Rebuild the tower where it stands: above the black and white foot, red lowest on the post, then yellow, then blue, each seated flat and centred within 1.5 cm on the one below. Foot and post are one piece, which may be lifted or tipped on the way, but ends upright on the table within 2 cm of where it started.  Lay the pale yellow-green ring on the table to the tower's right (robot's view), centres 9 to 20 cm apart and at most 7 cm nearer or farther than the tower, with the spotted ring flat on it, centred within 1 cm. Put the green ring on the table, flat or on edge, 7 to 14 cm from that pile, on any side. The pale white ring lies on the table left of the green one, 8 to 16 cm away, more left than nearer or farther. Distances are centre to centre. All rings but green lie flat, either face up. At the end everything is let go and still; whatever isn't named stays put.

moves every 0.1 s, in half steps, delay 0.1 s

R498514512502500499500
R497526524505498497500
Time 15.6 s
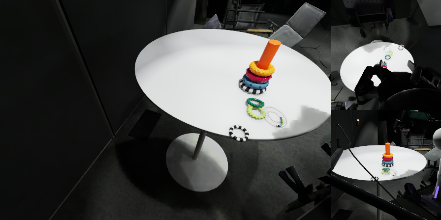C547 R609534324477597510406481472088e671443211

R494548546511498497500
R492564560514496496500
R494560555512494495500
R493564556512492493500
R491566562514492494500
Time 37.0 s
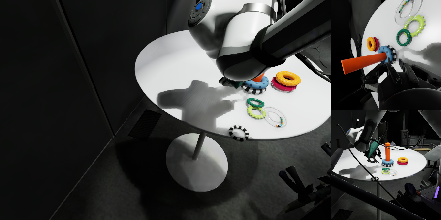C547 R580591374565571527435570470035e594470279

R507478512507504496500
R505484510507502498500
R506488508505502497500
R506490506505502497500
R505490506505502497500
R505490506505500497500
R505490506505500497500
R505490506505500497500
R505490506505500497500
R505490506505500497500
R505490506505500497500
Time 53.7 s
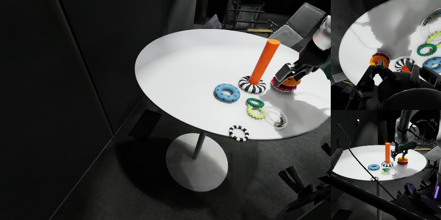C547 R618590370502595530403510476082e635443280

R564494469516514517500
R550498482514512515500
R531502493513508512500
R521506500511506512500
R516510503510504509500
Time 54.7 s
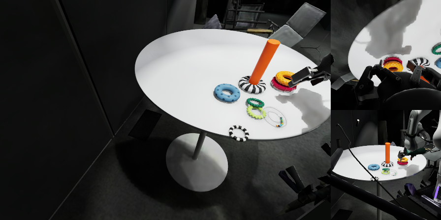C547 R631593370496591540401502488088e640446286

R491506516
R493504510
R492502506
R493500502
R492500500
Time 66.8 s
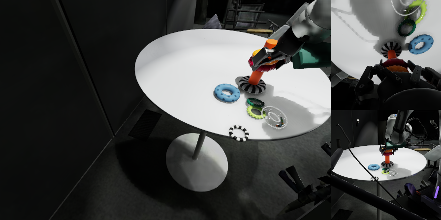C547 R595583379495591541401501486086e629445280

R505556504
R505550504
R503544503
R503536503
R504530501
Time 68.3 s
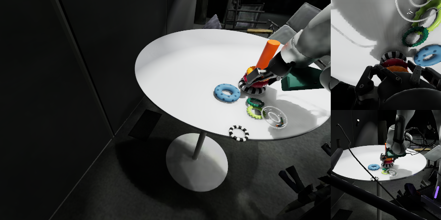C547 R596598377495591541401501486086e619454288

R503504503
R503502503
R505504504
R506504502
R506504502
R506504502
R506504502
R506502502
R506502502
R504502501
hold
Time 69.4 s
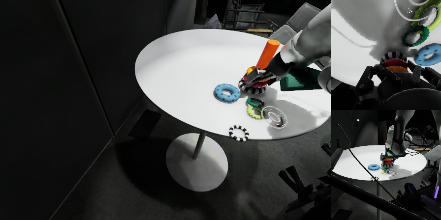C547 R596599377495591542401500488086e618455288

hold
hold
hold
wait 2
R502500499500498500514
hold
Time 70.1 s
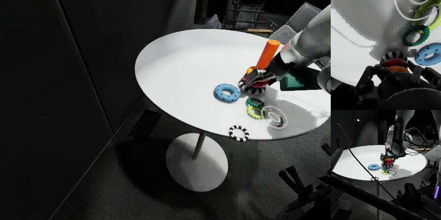C547 R597599378495591542401500488086e618455288

hold
hold
hold
hold
hold
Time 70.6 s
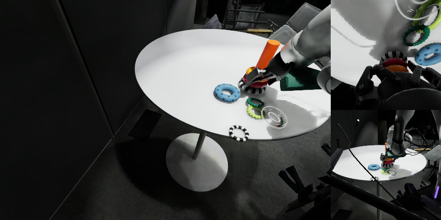C547 R596599378495591542401500488088e618455288

hold
hold
hold
R502492480
R503484463
R505458449
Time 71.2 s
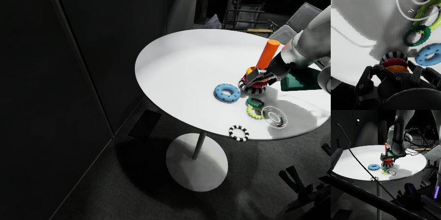C547 R597599377495591542401500488088e618454287

R504434440
R495414436
R485406433
R470426432494496486500
R455446436490490472500
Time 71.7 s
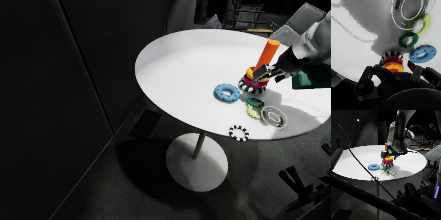C547 R597590371495590544401501487088e619449278

R433472444487486460490
R420488455488484457490
R414494472489484453483
R416498489492484450491
R417500498495484448483
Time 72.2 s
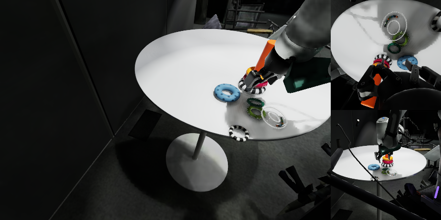C547 R584586359511593536406521475072e615446265

R414504501497482447491
R410506500497480447484
R408508499495480446491
R409508504495482446481
R415508510497484449488
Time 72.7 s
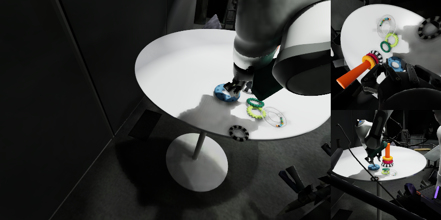C547 R569588354534588533420545461048e603453261

R432504517500488460491
R444508527502492471500
R457508533504496480500
R464506535502498486500
R467502532501500490500
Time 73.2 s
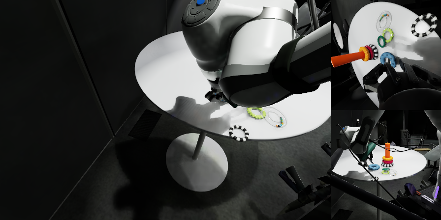C547 R558591354547581535433558454038e592464261

R471500527502502492500
R476498524502502492500
R478498523504504495500
R478498523504504495500
R478498523503504497500
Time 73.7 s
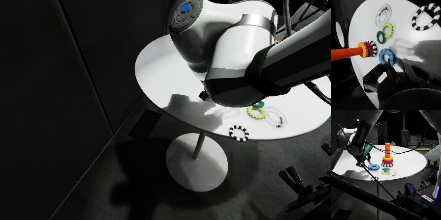C547 R555593358548580536435560453038e588469263

R482496519
R487494515
R491492510
R491490508
R490490505
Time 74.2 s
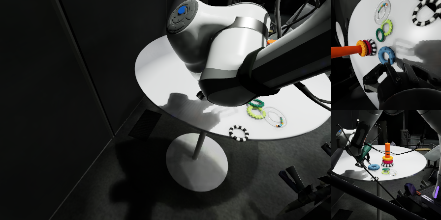C547 R554594360548580536435560453038e587471264

R490488505
R492490506
R492490506
R492490506
R492490506
R492490506
R492490506
R494494505
R497498503
hold
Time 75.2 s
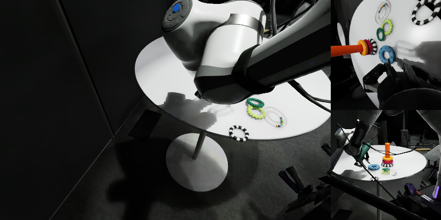C547 R553593360550579536436561454038e587471264

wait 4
R508510507
R514522510
R514522510
R513528512
R510528514
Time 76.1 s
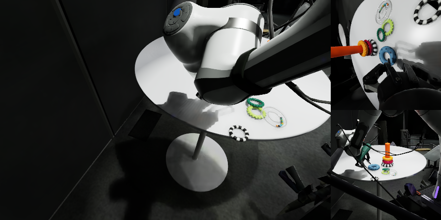C547 R555595361551578535436562454038e586473265

R506528514
R503522511
R503520511
R501518511
R501516509
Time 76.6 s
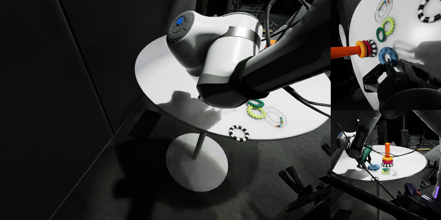C547 R557598363552578534437562454038e586475266

R501518509
R503518509
R501516509
R500512506
R497508503
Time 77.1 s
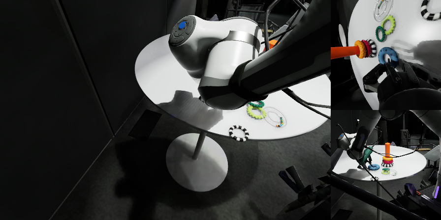C547 R558601364552578535437563454038e585476267

R495506503
R495506503
R495506503
R495506503
R495506503
R498506501
R500504500
R503504497
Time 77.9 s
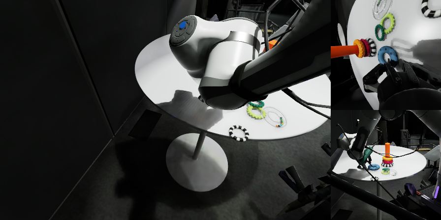C547 R557601365551579535436562455038e585476267

R505504497
R505504497
R505504497
R505504497500500500472
R505504497500500500472
R505504497500500500476
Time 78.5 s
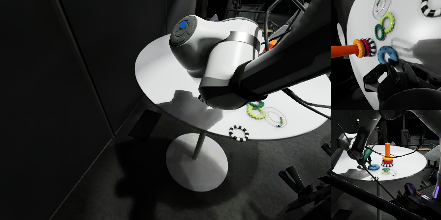C547 R557601365550579536436562455032e585476267

R504506493500498500482
R504506493500498500482
R504506493500498500482
R504506493
R504506493
R504506493
R504506493
R505486491
R507464492
R509426490501500498490
R514390490
R521346494502506494490
R529318494501508490490
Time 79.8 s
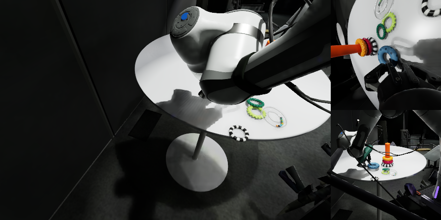C547 R557595366550579536434561456028e587473267

R528354490500506492490
R530352492499506489490
R531350493500506487490
R534334498500508485490
R531316501500508485490
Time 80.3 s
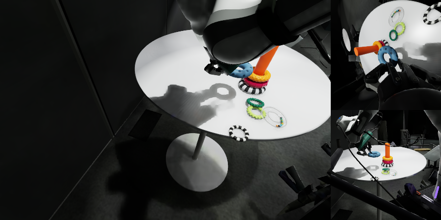C547 R559571366553577534433563461028e594462264

R523356501500506487490
R543374511502506488490
R564392522503508484490
R588420535503510482490
R595444539501510484490
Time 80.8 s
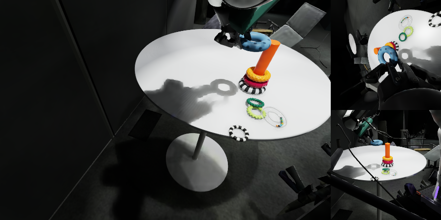C547 R565550369558575532433566467028e600456264

R589464536500508485490
R583478529500506487490
R571486522499504489490
R558488516499502491490
R546488514499500491490
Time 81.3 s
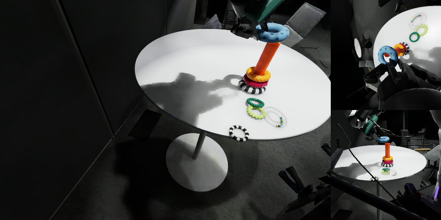C547 R578548376564571529434570473028e602455266

R538488514500498494490
R530486511500498494490
R526488510499496496490
R526488512499496496490
R526490512499496496490
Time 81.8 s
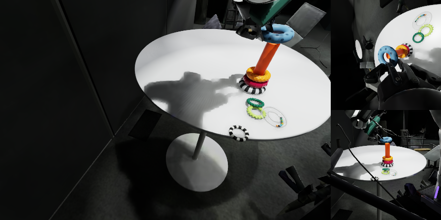C547 R583549377565571527434571474028e603455267

R528492513499496496490
R526490512499496496490
R520488508499496496490
R517484507500494494490
R513482506500494494490
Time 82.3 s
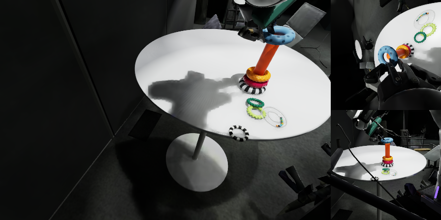C547 R585551378565571527434571474028e603455268

R511480505499494496490
R510482503499496496490
R510480503499496496490
R511480503499496496490
R511480503499496496490
R511480503499496496490
R511480503499496496490
R511480503499496496490
R510482501
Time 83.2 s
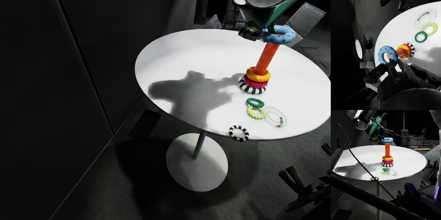C547 R586551379566570528435571474028e603455268

R507486498
R502490494
R500492492
R500492492
R500492492
R500492492
R500492492
R500492492
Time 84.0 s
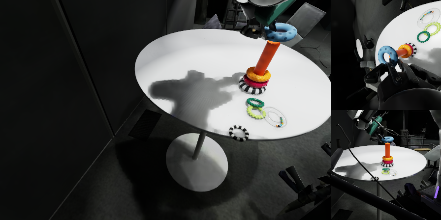C547 R586549380566569529436572473028e603455268

R502494492
R504496493
R504498495
R503500497
hold
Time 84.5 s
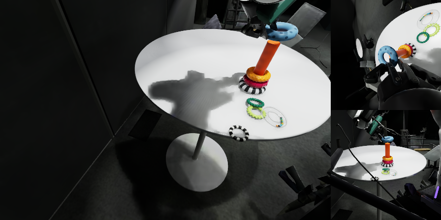C547 R586548379566570529436572472028e604454268

hold
R504514501
R505528504
R505542504
R502552507
R497562511
R492568514
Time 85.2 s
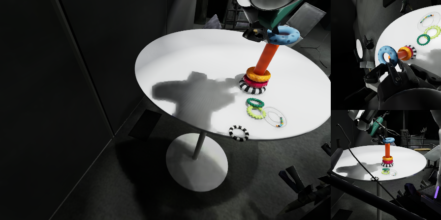C547 R588552378567569528437572471028e603454268

R491578516
R491586516505502504490
R492600514503504509490
R492604514500506513490
R492588512500506513490
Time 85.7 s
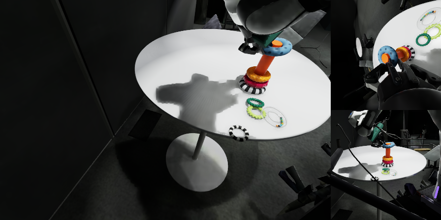C547 R588562378567569529438573469028e600458269

R492578512500508515490
R490570512500508515490
R489566509499508516490
R491558510500508515490
R491554510500506513490
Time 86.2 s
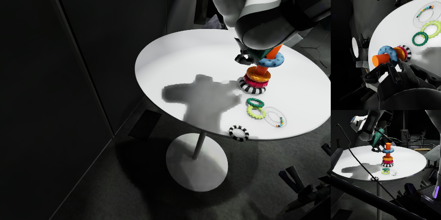C547 R588572379564572528435569468028e599460272

R491552508501506511490
R491550508501506509490
R491546508501508509490
R491546508501508509490
R493546508501508509490
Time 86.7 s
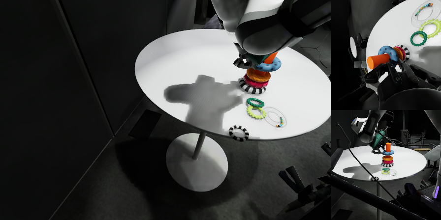C547 R588576378562573527434568467028e598461273

R493546510504508507490
R493542510504508507490
R493538510504508507490
R493534508502508507490
R493530508502508507490
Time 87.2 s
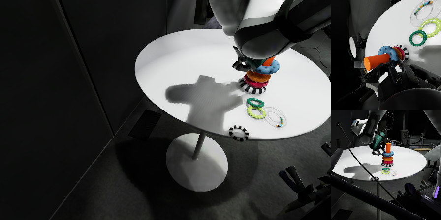C547 R588578379562574527434568467028e597463273

R493528508502508507490
R493528508502508507490
R493528508502508507490
R493528508502508507490
R493526510502506507490
R495518511503504505490
R495508511
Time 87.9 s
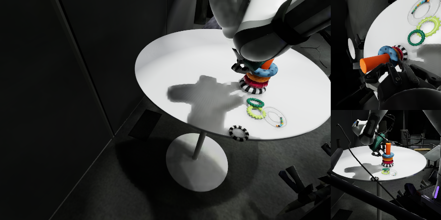C547 R588581379561575526431566469028e597463274

R494504506
R494504505
R494504505
R494504505
R494504505
R494504505
R494504505
R494504505
R497504503
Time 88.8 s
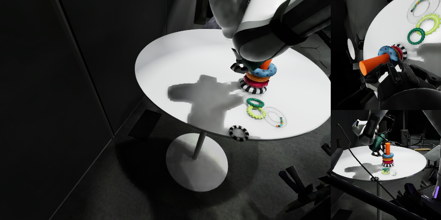C547 R588581379560575526431566470028e597464275

R498504501
hold
hold
R500502500500500500514
R500502500500500500507
R500502500500500500507
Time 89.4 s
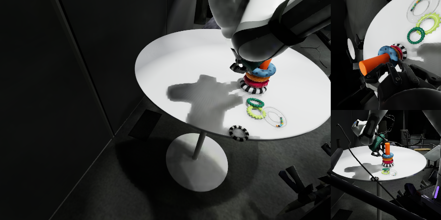C547 R587582380560575526431566470032e597464275

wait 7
R491484495
R478470489
R465450479
R456432466498502501500
R477440439496514513508
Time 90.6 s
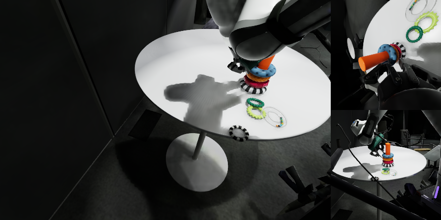C547 R585580380560576527430566470035e597464275

R504454418494524527508
R529478413493528536511
R548498410490530539505
R544512424491530543506
R539520434492530548500
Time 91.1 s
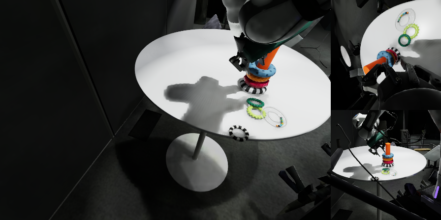C547 R584576371551584518418554480048e603456272

R529524446494532548510
R523526453493532550509
R518530455493532550514
R515532458493532550508
R512536462492530548517
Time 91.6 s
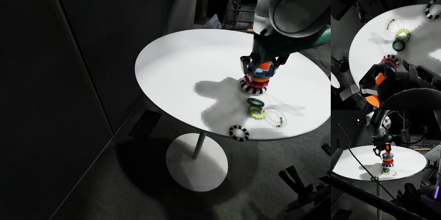C547 R589583366528596507404528499064e613450274

R511538464492528548511
R506532460495520538509
R503526455496512528500
R498516451498504520500
R492510451499500516500
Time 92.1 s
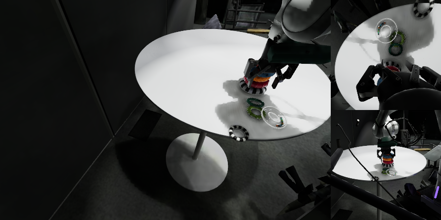C547 R591592363507600500402506517078e618449278

R492502458498498512500
R497498461500496508500
R498494464500496506500
R500494465500494506500
R498496464498494506500
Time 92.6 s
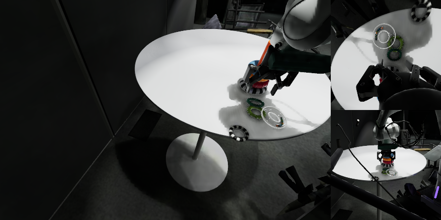C547 R590595359503600500402503519078e618449278

R498494464498496506500
R501492471498496506500
R501490475501494504500
R502488480501494504500
R502486480501494504500
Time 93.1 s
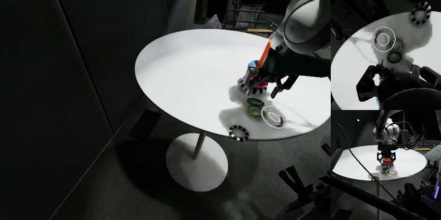C547 R589596357502600500402502519078e618449278

R502486480501494504500
R502486480501494504500
R502488480499494504500
R502488480499494504500
R502488480499494504500
R502488480499494504500
R502488480499494504500
R502488480499494504500
